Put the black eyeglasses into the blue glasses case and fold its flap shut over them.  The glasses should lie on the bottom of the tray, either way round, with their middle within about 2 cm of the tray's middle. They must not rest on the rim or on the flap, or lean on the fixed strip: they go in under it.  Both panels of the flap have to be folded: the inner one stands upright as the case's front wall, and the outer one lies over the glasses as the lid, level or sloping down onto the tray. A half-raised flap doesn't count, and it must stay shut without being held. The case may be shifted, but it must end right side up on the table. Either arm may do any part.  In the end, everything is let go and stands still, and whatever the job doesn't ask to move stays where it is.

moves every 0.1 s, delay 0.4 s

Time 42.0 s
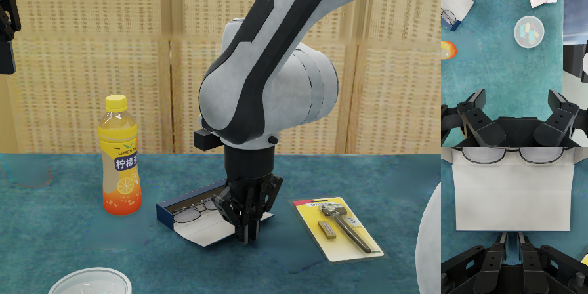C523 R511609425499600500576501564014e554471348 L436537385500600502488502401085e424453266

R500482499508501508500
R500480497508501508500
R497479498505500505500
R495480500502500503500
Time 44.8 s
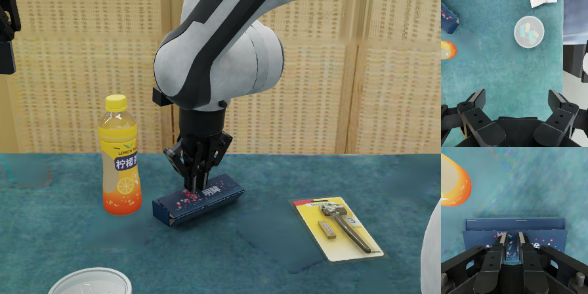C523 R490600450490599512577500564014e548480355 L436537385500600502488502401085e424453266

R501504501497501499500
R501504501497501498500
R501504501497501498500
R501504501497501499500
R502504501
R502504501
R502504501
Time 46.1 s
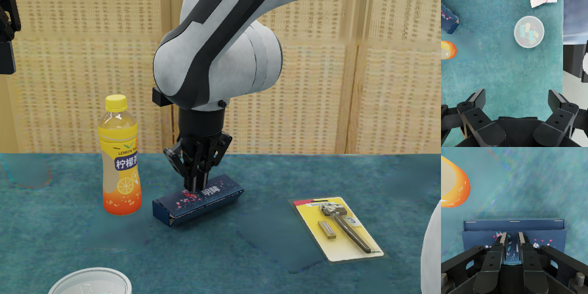C523 R490601451491599512577500564014e547481356 L436537385500600502488502401085e424453266

R499500498
R499500498
R499500498
R499500498
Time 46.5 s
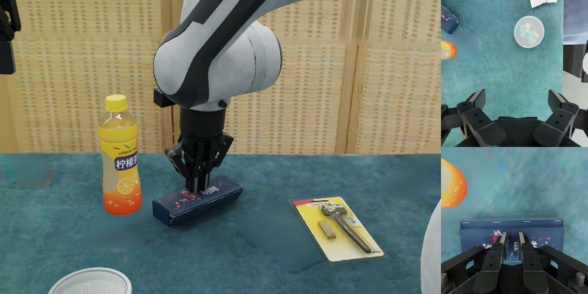C523 R490601451491599510577500564014e547482357 L436537385500600502488502401085e424453266

R499500498
R499500498
hold
hold
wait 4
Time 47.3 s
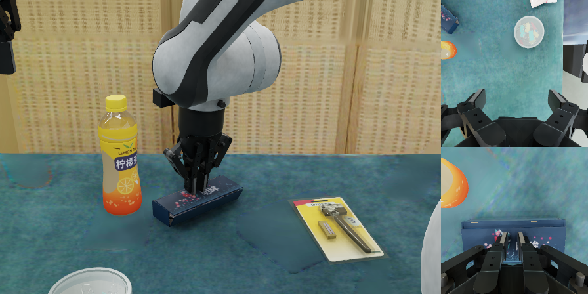C523 R490601451491599510577501564014e548482357 L436537385500600502488502401085e424453266

R508493491497499496500
R516487482494499493500
R524486473493499492500
R529485470494499493500
R529495470496499495500
R529506470497498496500
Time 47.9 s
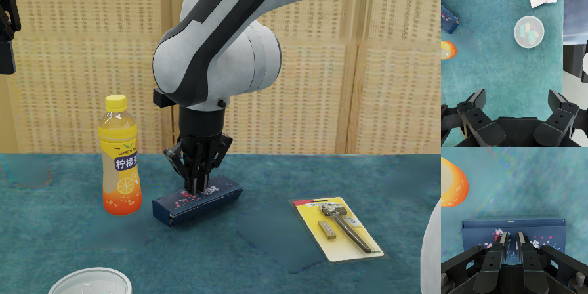C523 R490601450492599508577501563014e548482356 L436537385500600502488502401085e424453266

R522518477498498497500
R514525485500498498500
R508519494502498499500
R500513505503497499500
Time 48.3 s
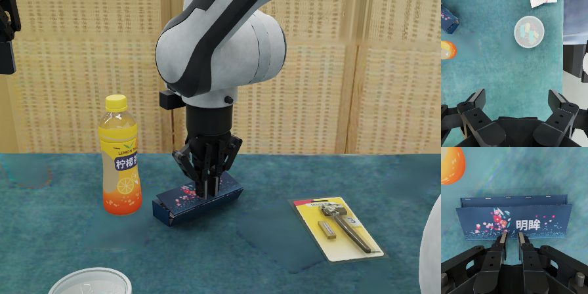C523 R496601443497600501578502563014e549479355 L436537385500600502488502401085e424453266

R495508512504497499500
R492501518505497499500
R490496521505498499500
R491495522505498499500
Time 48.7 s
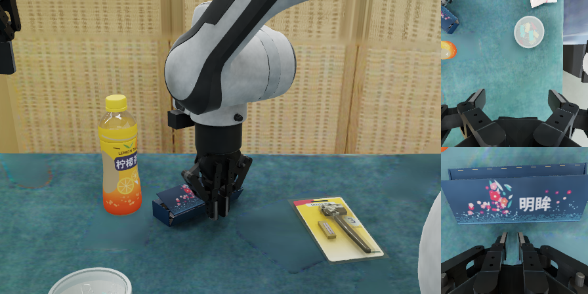C523 R499607437499600496578504562014e550479354 L436537385500600502488502401085e424453266

R493495520504498498500
R495497517503498498500
R496497514502498498500
R497497514502498498500
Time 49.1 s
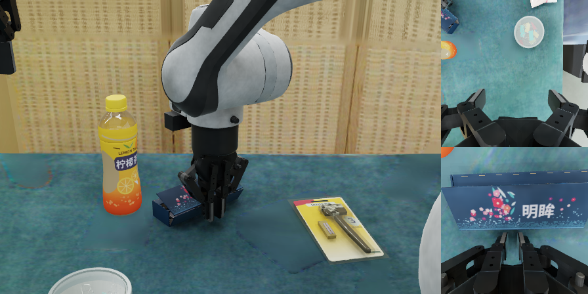C523 R497607439498600497578504563014e550480355 L436537385500600502488502401085e424453266

R497497513502498497500
R497497512502498498500
R498498510502498498500
R499499509502498498500
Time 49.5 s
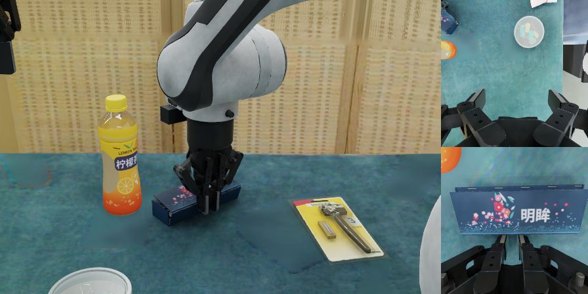C523 R496606441497600498578503563014e549481356 L436537385500600502488502401085e424453266

R500499508501498498500
R500500507501498497500
R500500507501498498500
R499500507502498498500
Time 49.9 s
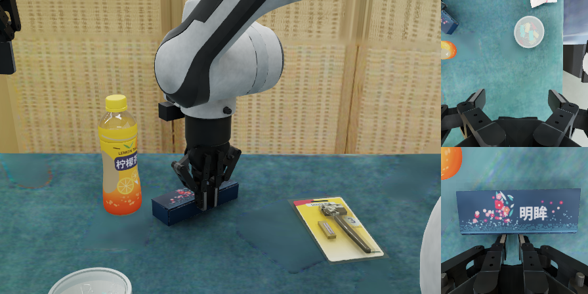C523 R495605443497600499578503563014e548482356 L436537385500600502488502401085e424453266

R500500506502498498500
R500500506502498498500
R500499507502498498500
R500499507502498498500
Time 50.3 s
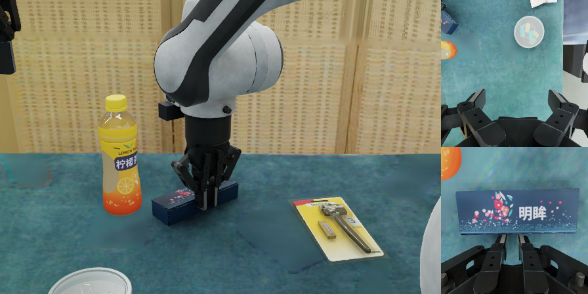C523 R495605443498600498578503563014e548482356 L436537385500600502488502401085e424453266

R500499507502498498500
R500499507502498498500
R500499507502498498500
R500500506502498498500
R501500505
R502501503
R502501502
R502501502
R502501502
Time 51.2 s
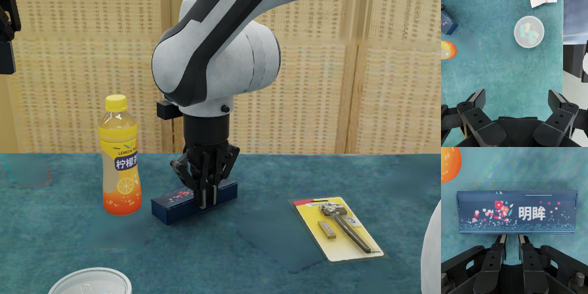C523 R494604444498600499578502563014e547482357 L436537385500600502488502401085e424453266

R502501502
R502501502
R502501502
R502501501
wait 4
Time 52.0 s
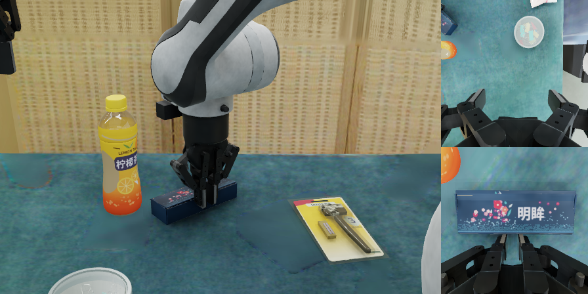C523 R494604445499600500577501564014e547482357 L436537385500600502488502401085e424453266

R506497494501500501525
R512494487502500501525
R517480481503500503522
R521466476505500504513
R521447475506500506500
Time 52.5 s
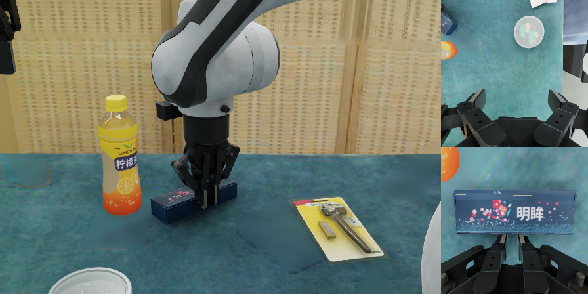C523 R495605445499600500577500564016e547482356 L436537385500600502488502401085e424453266

R518434474507500507500
R514429476507501507500
R511429477507501506500
R509451479505501504500
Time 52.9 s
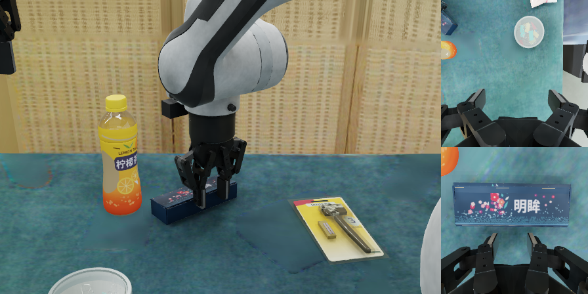C523 R497603444499600502576500564040e548480355 L436537385500600502488502401085e424453266

R507472481503500503500
R506491483
R504500485
R503502487
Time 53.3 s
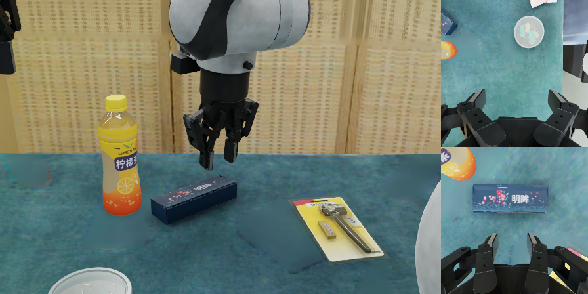C523 R500582441493599509576500564040e552467344 L436537385500600502488502401085e424453266

R502500490500501503500
R502499491501501503500
R501498491501501503500
R501498491501501503500
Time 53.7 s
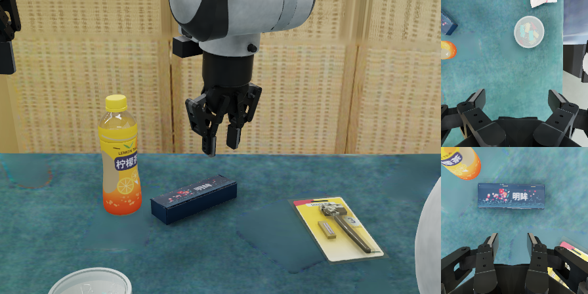C523 R501577440493599510576499565040e553463339 L436537385500600502488502401085e424453266

R501498491501501503500
R501498491501501503500
R502498491
R502498491
R502498491
R501498491
R501498491
R502498491
R502498492
R502497493
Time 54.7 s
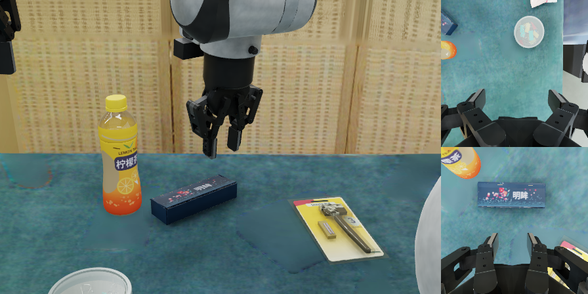C523 R501578439492599510576499565040e553463339 L436537385500600502488502401085e424453266

R502498494
R502498495
R502498495
R501499495
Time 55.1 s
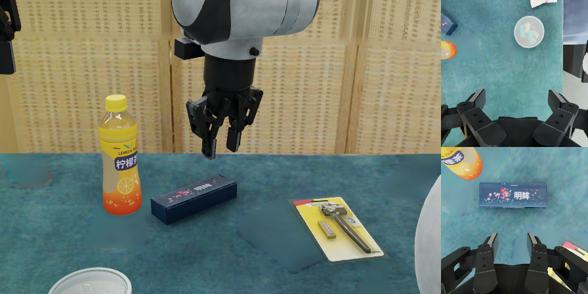C523 R501578438491599511576500565040e553462338 L436537385500600502488502401085e424453266

R501499496
R501499496
R501499496
R501498496
R501498496
R501499497
R501499497
R501499497
R501499497
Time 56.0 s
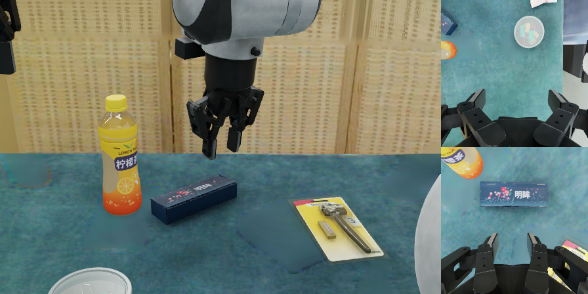C523 R501578438491599511576500564040e553462338 L436537385500600502488502401085e424453266

R501499498
R501499498
R501499498
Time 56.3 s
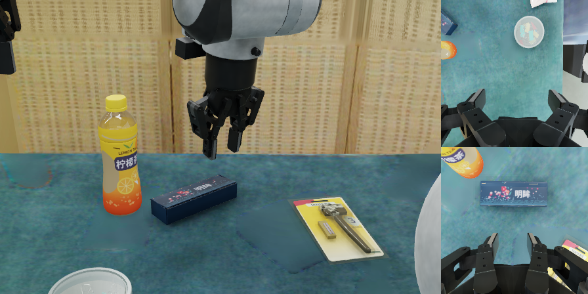C523 R501578437491599511577500564040e553461337 L436537385500600502488502401085e424453266

done
